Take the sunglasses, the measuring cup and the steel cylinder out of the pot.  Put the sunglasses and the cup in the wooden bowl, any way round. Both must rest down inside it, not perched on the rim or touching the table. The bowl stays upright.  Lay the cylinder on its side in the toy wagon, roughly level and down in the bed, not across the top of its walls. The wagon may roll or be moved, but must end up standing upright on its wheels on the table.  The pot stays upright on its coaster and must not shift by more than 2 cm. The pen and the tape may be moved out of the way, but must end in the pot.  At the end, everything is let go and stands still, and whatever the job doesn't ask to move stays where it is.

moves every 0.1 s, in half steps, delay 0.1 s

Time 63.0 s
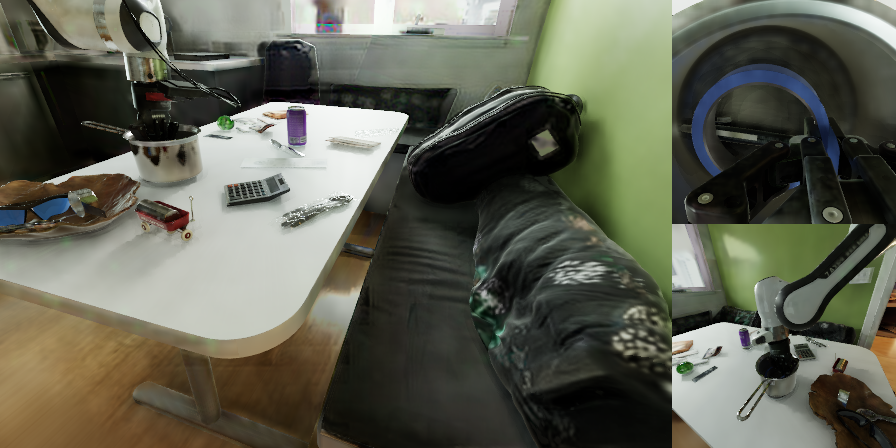C532 R394576437495599487473486405011e394449343

R499498506
R499498506
R499498506
R499498506
R499498504
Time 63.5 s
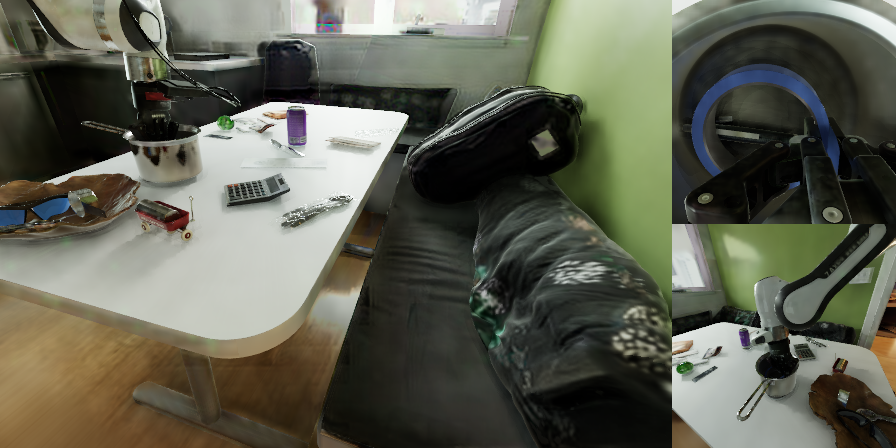C532 R394575437496599487473486405011e394449343

hold
hold
hold
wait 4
R500498498498500500514
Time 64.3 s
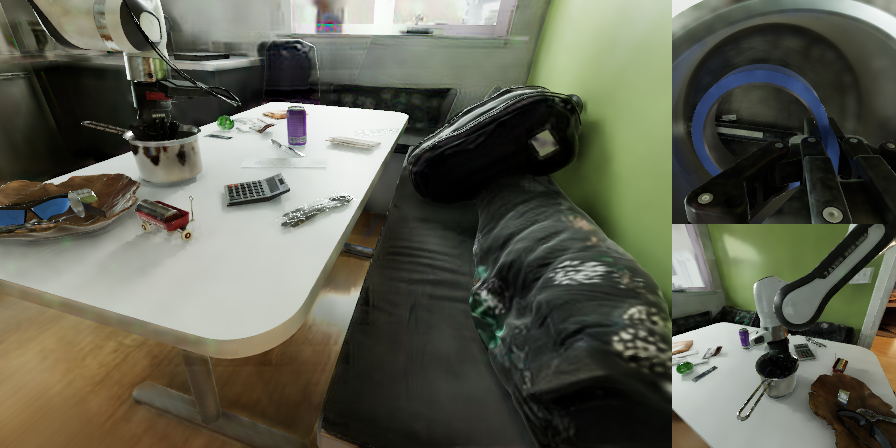C532 R394575438496599487473487405011e394449343

R500498498498500500513
R499498496498500500513
R499500494
R499486494496500501500
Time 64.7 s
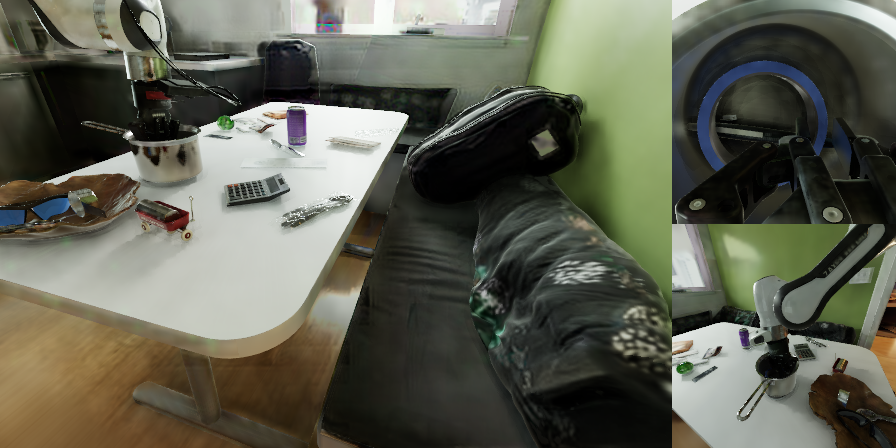C532 R394575438496599487473486405024e394449343

R499472494
R500450498
R498432502
R495410505500498502540
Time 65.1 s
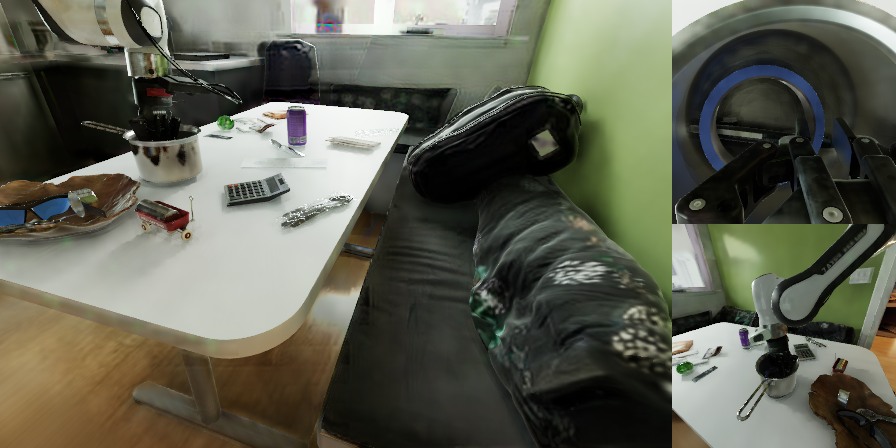C532 R395573438497599486472485405024e393449343

R493394507502498502540
R492374509506500503540
R492362509510500504534
R495352505511498504525
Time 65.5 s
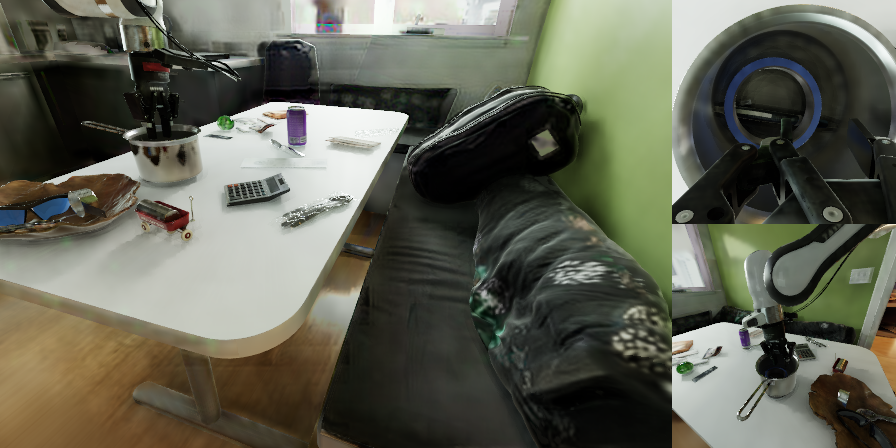C532 R396559441499599487472487405049e391444341

R498348502512498502516
R495392493508496503507
R492436486505496505500
R491476482501496506500
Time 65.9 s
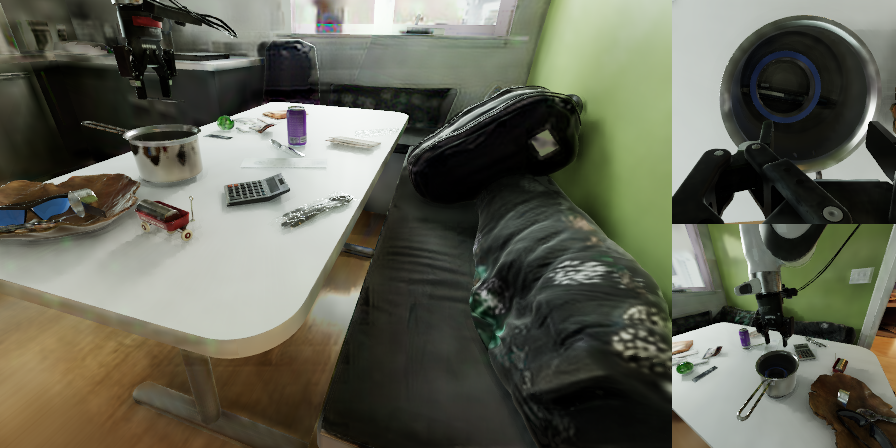C532 R397539445501600493471494405070e389436336

R489500482499496508500
R489506480499494508500
R489504482499494508500
R490500486501496506500
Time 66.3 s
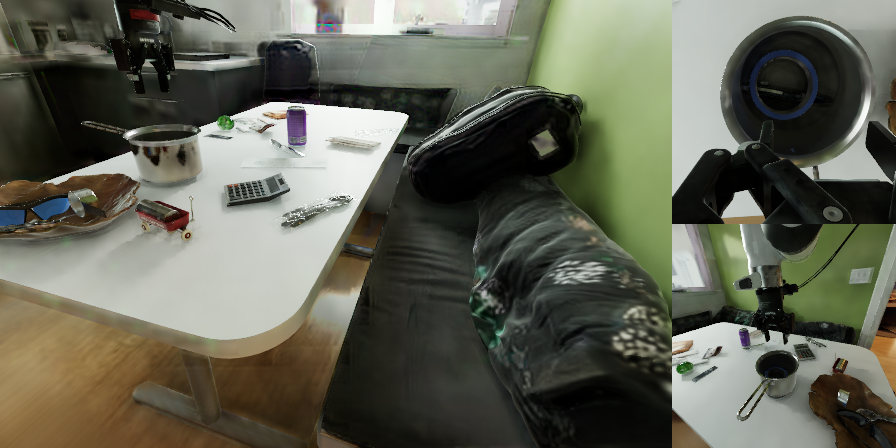C532 R396538444500600493471493404070e388435335

R493496491
R497494495
R498492500
R500494502
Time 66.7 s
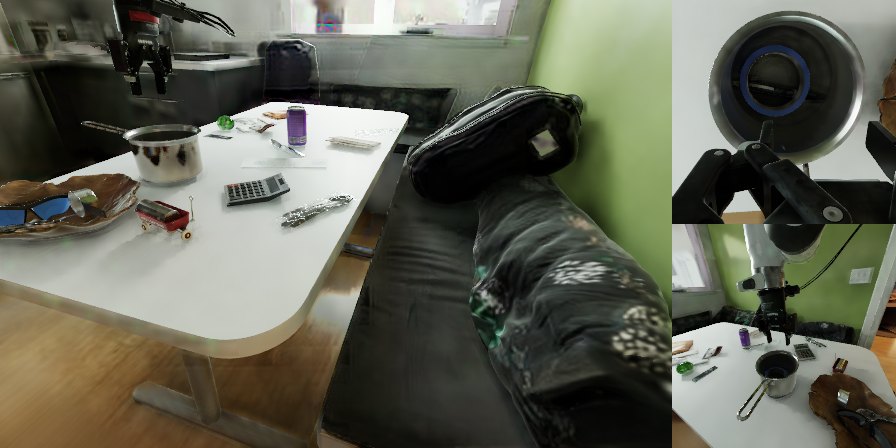C532 R395538442497600492473492404070e389434334

R499498504
hold
R502504502
R504504503
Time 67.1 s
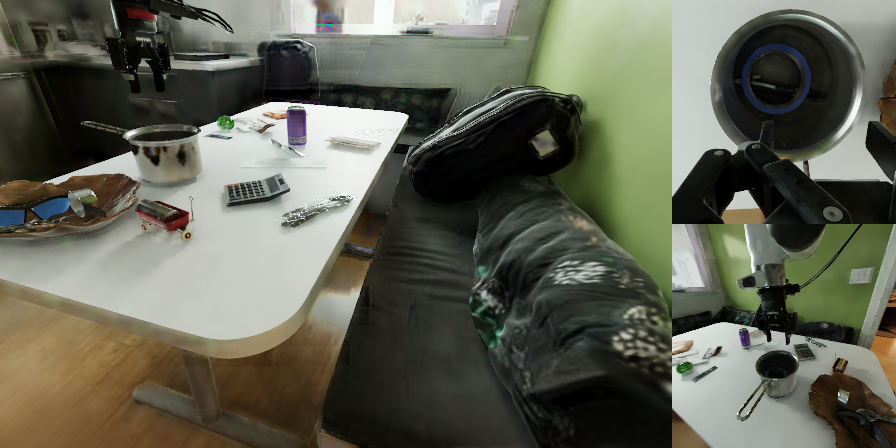C532 R395537442498600494473493404070e389433333

R504502503
hold
hold
hold
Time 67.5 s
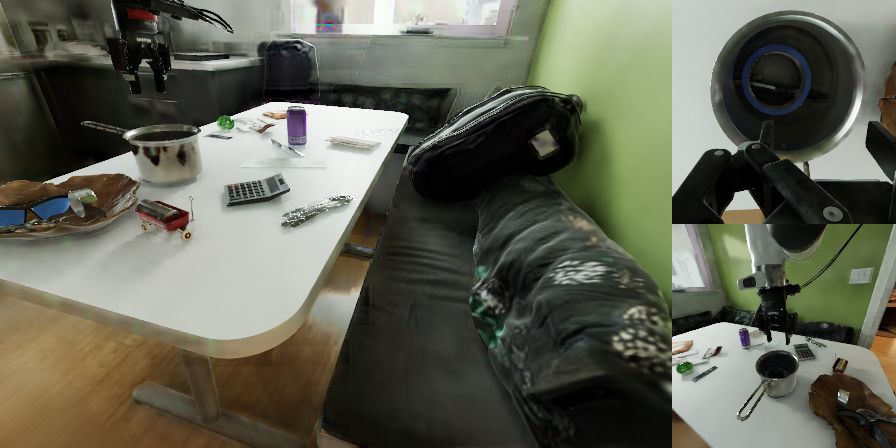C532 R395537442498600494473493404070e389433333

hold
hold
hold
hold
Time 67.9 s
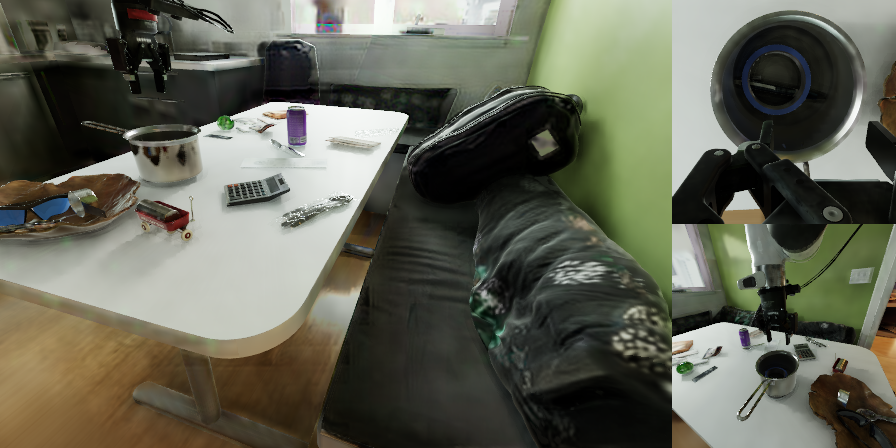C532 R395537442498600494473493404070e389433333

hold
hold
hold
hold
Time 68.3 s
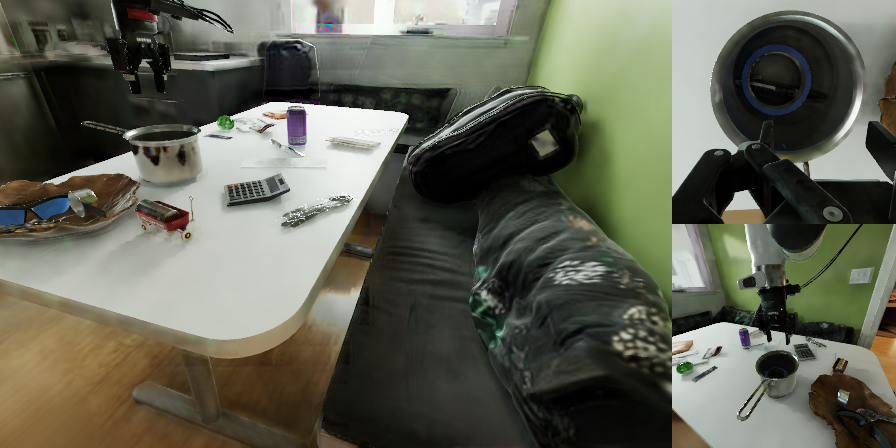C532 R395537442498600494473493404070e389433333

done
